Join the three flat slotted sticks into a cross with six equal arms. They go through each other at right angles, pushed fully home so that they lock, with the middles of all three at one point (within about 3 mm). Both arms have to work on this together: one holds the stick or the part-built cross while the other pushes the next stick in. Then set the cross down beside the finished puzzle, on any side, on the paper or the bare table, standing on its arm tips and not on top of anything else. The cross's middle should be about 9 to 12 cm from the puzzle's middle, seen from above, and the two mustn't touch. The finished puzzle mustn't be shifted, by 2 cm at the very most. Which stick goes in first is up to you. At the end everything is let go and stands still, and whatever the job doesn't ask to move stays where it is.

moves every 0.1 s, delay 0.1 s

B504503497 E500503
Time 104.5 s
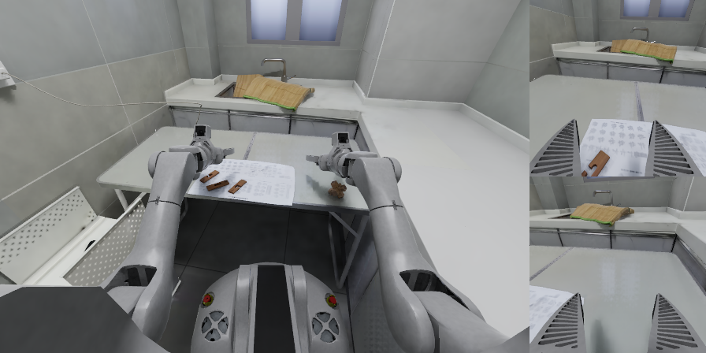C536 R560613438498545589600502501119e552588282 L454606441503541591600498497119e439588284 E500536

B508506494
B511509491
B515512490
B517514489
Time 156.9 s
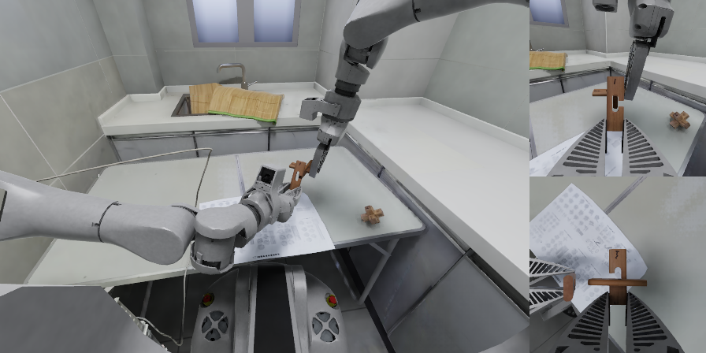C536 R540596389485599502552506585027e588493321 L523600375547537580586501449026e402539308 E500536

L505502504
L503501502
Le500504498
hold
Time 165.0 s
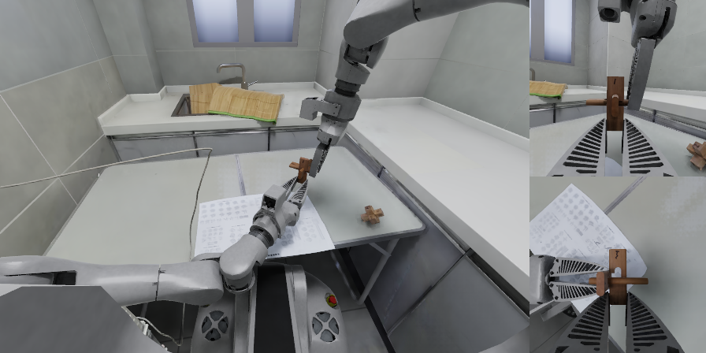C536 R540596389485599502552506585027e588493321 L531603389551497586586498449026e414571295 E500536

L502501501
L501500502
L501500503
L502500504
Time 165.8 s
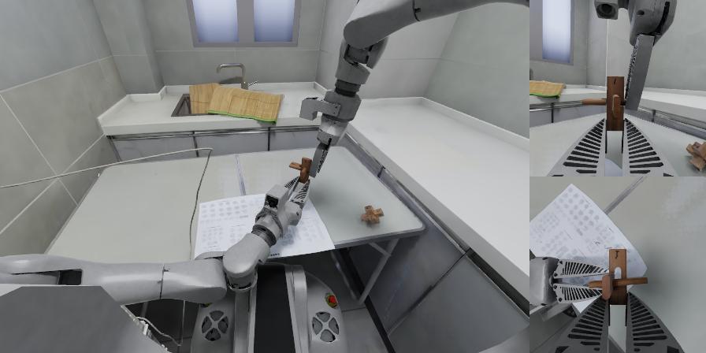C536 R540596389485599502552506585027e588493321 L533604390552498586586498448026e415571297 E500536

L503500507
L502500506
L501500505e501504496
L501500505e500504496
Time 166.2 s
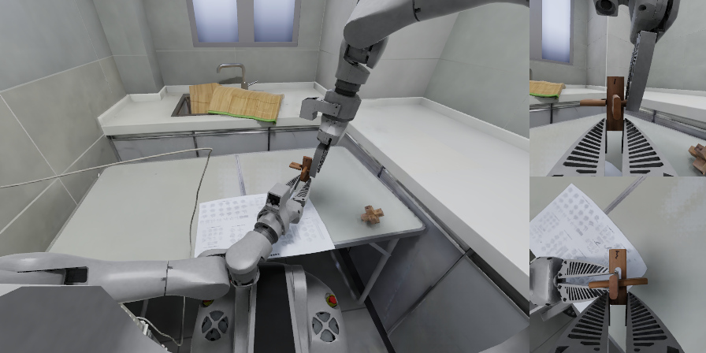C536 R540596389485599502552506585027e588493321 L534604392552498586586499448026e416572297 E500536

L500501502
hold
L498500501
L497500502
L496500502
L496500503
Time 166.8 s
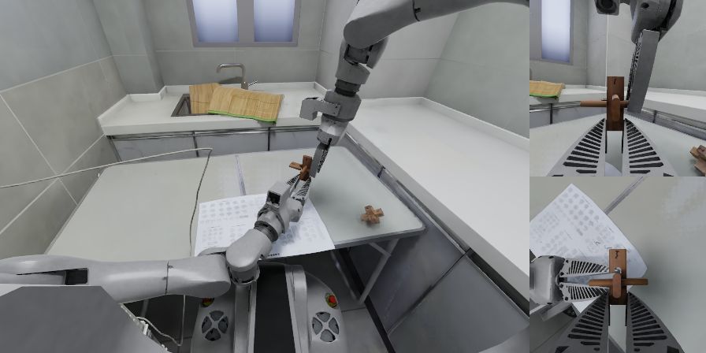C536 R540596389485599502552506585027e588493321 L533604393552498586586499448026e416572296 E500536

L495500503
L495500503
L495500504
L495500504
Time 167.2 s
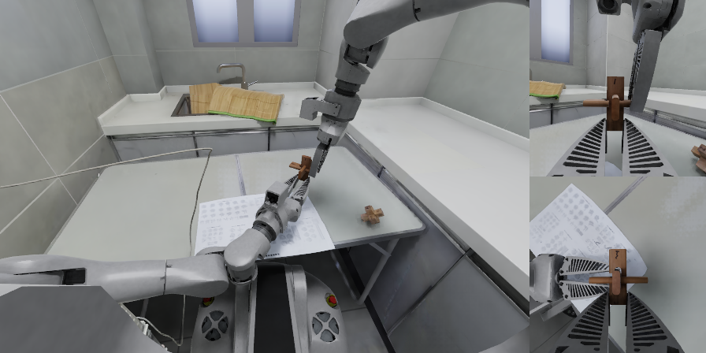C536 R540596389485599502552506585027e588493321 L533604393552498585585499448026e416572296 E500536

L495500503
L496500503
L497500503
L498500502
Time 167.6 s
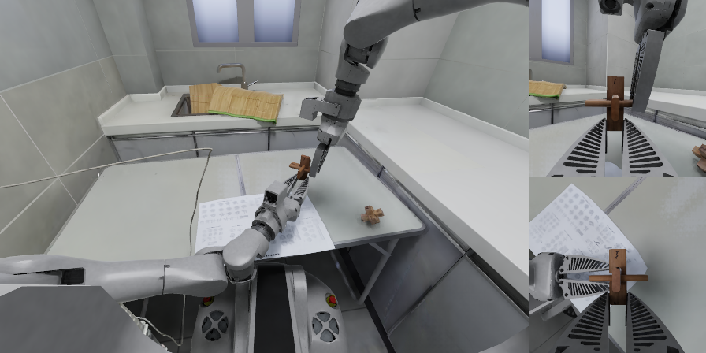C536 R540596389485599502552506585027e588493321 L532604393552498585585499448026e415572296 E500536

L498500502
L498499502
L498500501
hold
hold
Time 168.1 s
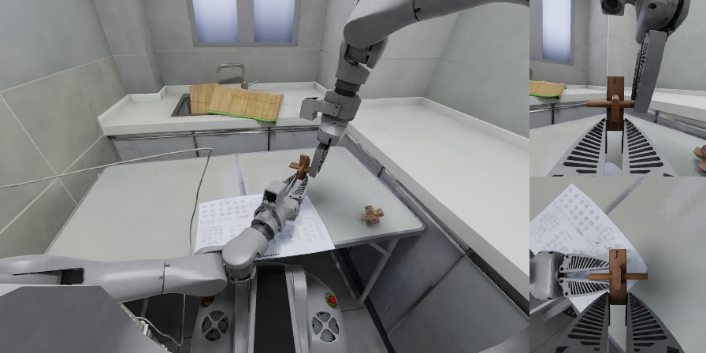C536 R540596389485599502552506585027e588493321 L532604394552497586586499448026e415572296 E500536

hold
L500500501500500501522
L500500501500500501522
L500500500500500500519
hold
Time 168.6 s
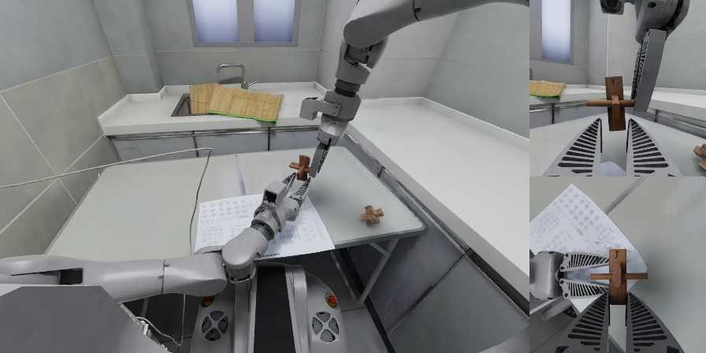C536 R540596389485599502552506585027e588493321 L532604394552498586586499448045e415572296 E500536

hold
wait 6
L492500488
L483499475
L485502474
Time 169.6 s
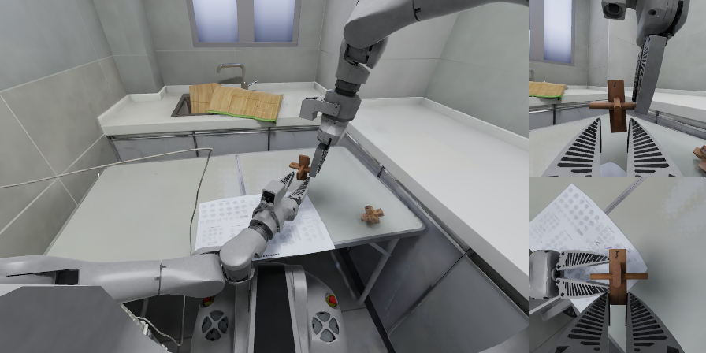C536 R540596389485599502552506585027e588493321 L529602390551497586586499449045e412570294 E500536

L478502481
L470500484
L474500487
L474500491
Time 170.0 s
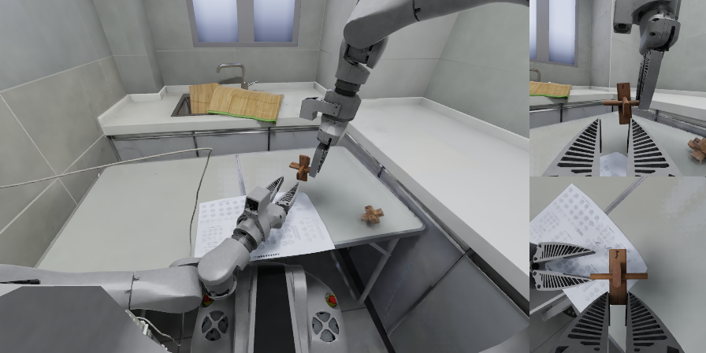C536 R540596389485599502552506585027e588493321 L518602384551497586586499449045e403567289 E500536

L469498494e478487484
L472500497e482489485
R507502498502497495490 L471501496
R515504497505494489490 L467499496
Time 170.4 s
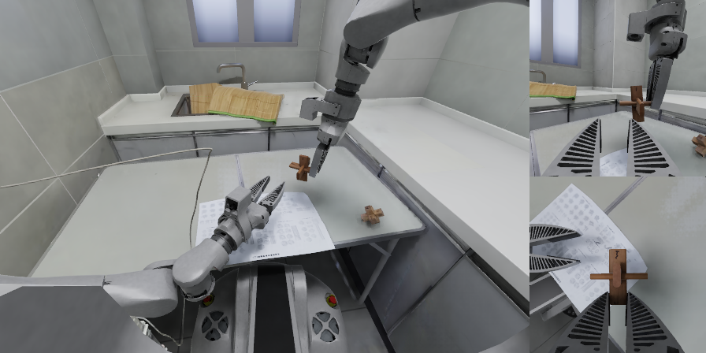C536 R540597389487599503551504586027e588492321 L507600383551497586586499448045e396562284 E500536

R515503497504495490490 L471498498
R515502497504495490490 L471498498
R519504497506493487490 L467496497
R516503497505494489490 L471497497
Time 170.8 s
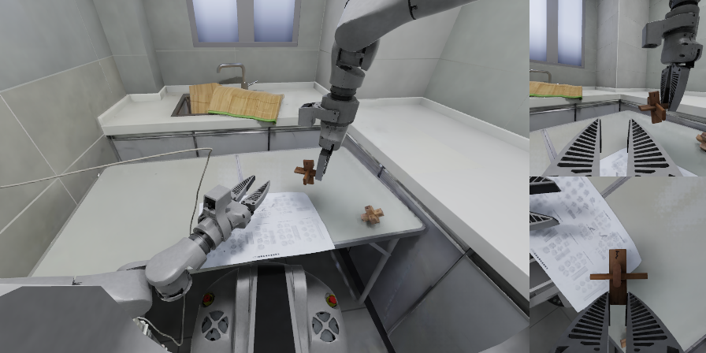C536 R546599387502599510543490590027e587489320 L495599383551497586586499449045e390555280 E500536

R516504496505495489490 L471497497
R519505497506494488490 L468496497
R514505495504495490490e492488497 L472497498
R515507495505495490490e490488498 L471497498
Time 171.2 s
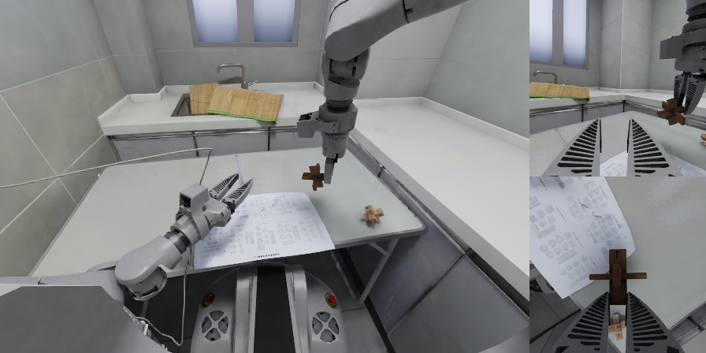C536 R553601386516597517534479591027e585487319 L483597382551497586586499449045e385547277 E500536

R515507497507493488490 L466497498
R513507495505495490490 L470499498
R517510494506495488490 L485502498
R521515493508494485490e483499504 L497504498
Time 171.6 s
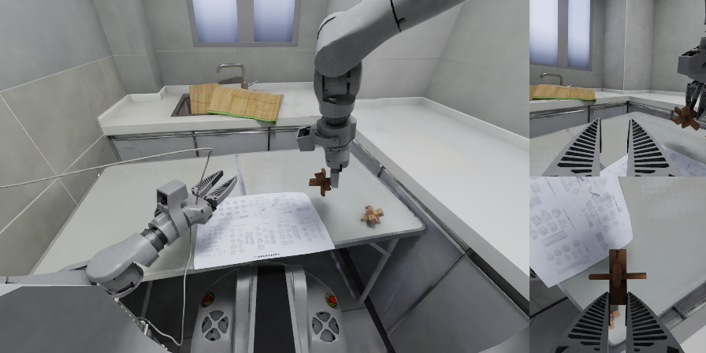C536 R559603386529591529522464591027e581485320 L473595382551497586586499449045e383542274 E500536

R522519489508493484490e477500505 L500504497
R520518492509492484490 L501504497
R520518492509493484490 L501504498
R519519491508494486490 L501503498
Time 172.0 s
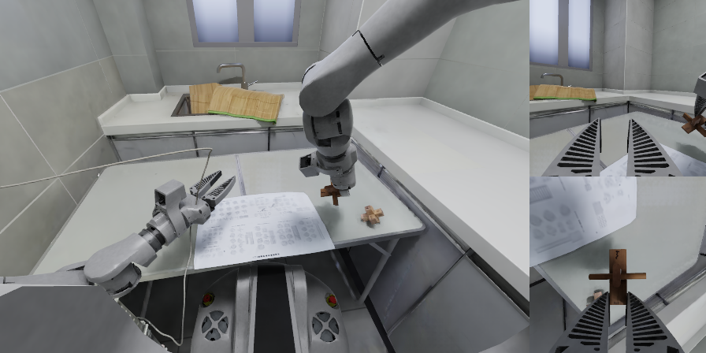C536 R568610382546578543505449586027e574486322 L473595382551497586586499449045e383542274 E500536

R510514494505495491490e477506505 L501502498
R504515496502497495490e481506504 L500502499e500503495
R502514499502498497490 Le500503495
R503514498502499497490 L501507496
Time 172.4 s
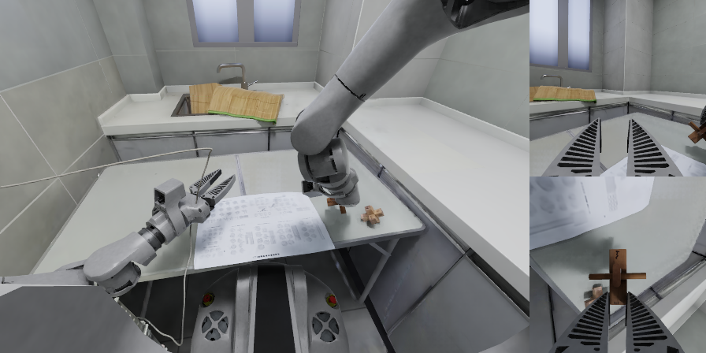C536 R572616381551570550495444583027e566490324 L472595382551497586586499449045e383542273 E500536

R503512498
R502511499501499499490 L500496503
R503509499 L500497502
R502508498500500499490
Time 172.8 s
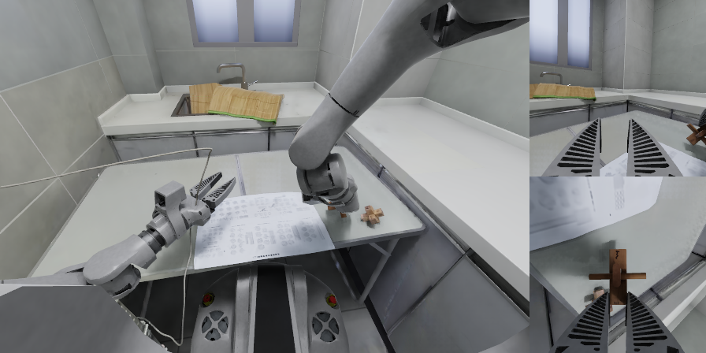C536 R572619380552568552493443582027e564494325 L473595382551498586586499448045e383543273 E500536

R502507498500500498490e489503501
R503507499e488502501
R501506499501499499490
R501504499
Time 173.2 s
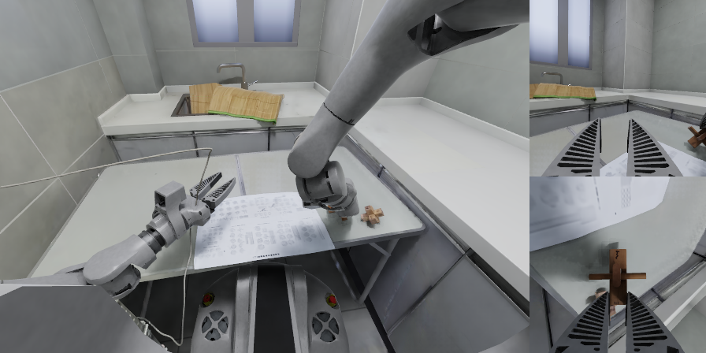C536 R573622380553567553492443581027e562495326 L473596382551498586586499449045e383543272 E500536

R501502499
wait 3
R501502499
R500504500
R500504500
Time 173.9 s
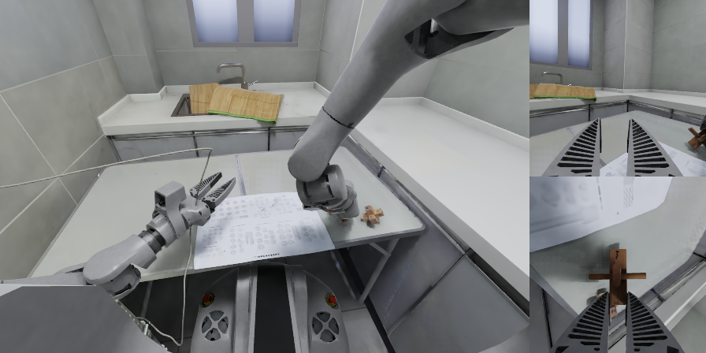C536 R573623380553567553491443581027e561496326 L473596382551498586586499449045e383543272 E500536

R500503500
R500502501
R500502501
R500502501
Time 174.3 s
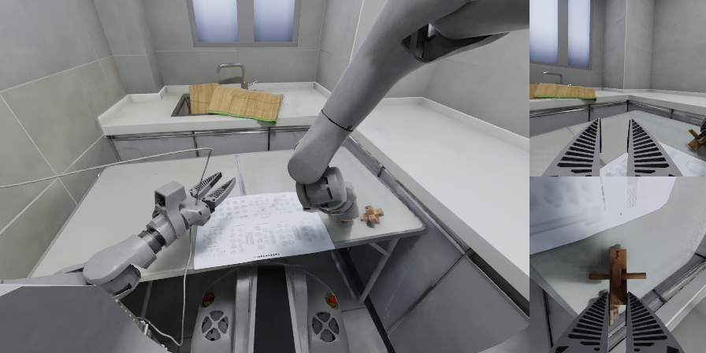C536 R573624379553567553491443581027e561497326 L473596382551498586586499449045e383543272 E500536

R500502501
R500502501
R500502501
R500500500
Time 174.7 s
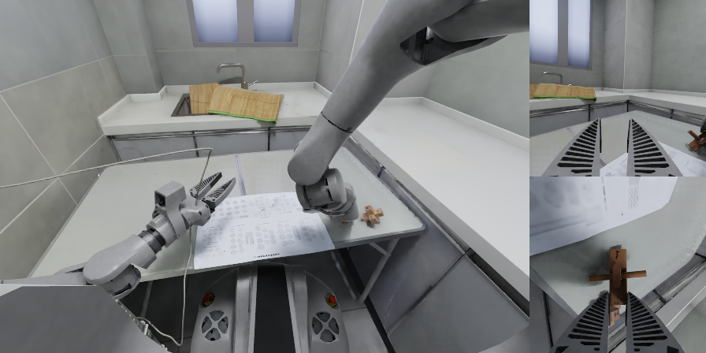C536 R574624380553567553491443581027e561497326 L473596382551498586586499449045e383543272 E500536

hold
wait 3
R500500500500500500524
R500500500500500500524
R500500500500500500522
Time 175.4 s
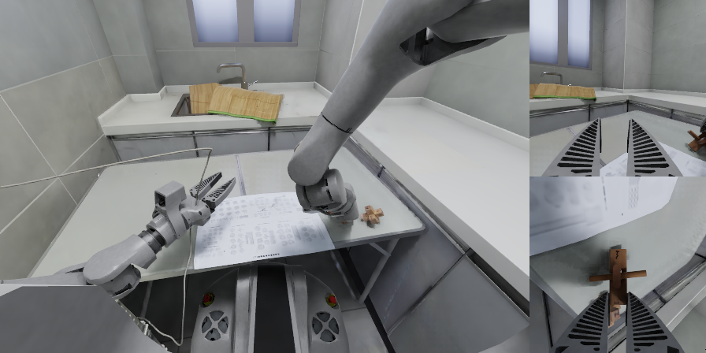C536 R573625379553567553491443581046e561497326 L473596382551498586586499449045e383543272 E500536

R500500501500500500505
hold
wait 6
R491488491
R483476483
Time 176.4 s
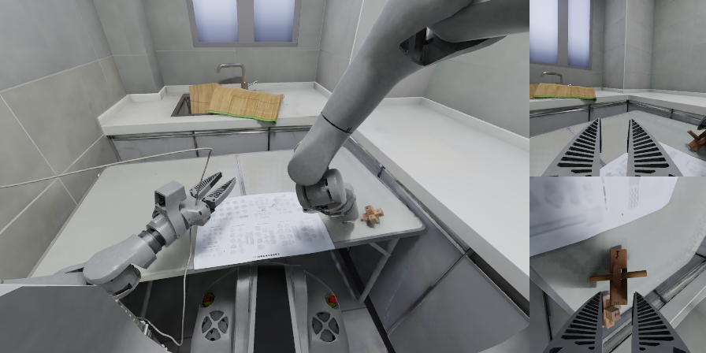C536 R573623378553567552492443582050e560495325 L473596382551498586586499449045e383543272 E500536

R480466484
R485461488
R488458490
R489457491e492464482
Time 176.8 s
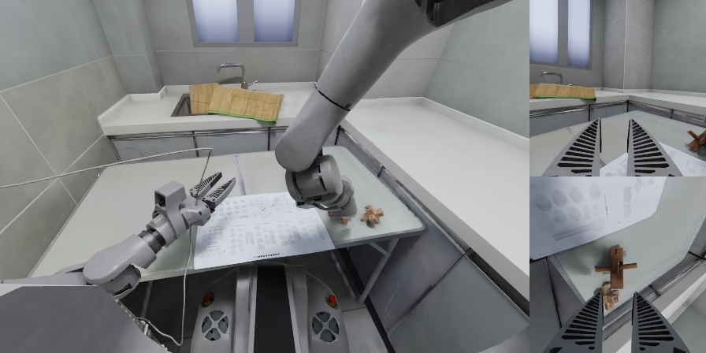C536 R566610371553567552492443582050e557485322 L473596382551498586586499449045e383543272 E500536

R494474495e494477488
R497489500
R499499499
R499500498
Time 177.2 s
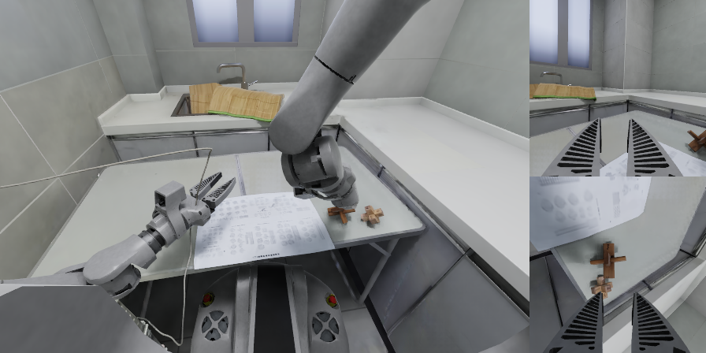C536 R565603371553566553491442581050e556479319 L473596382551498586586499449045e383543272 E500536

R499500498
R499500498
R499500498
hold
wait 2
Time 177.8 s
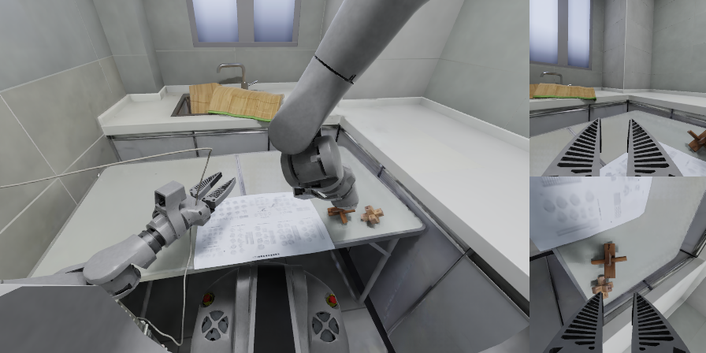C536 R564603370553567553491442581050e556478319 L473596382551498586586499449045e383543272 E500536

hold
hold
hold
hold
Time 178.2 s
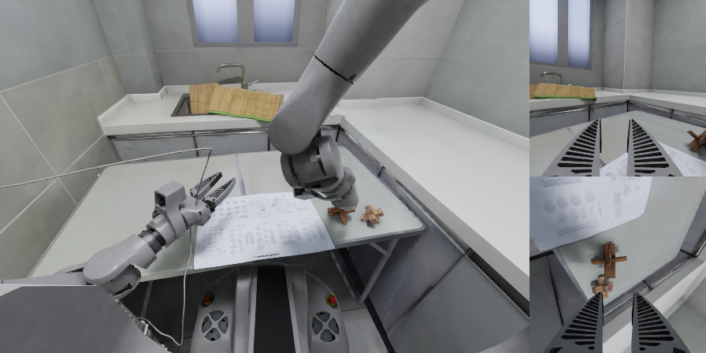C536 R564603370553567553491443581050e556478319 L473596382551498586586499449045e383543272 E500536

hold
hold
hold
hold
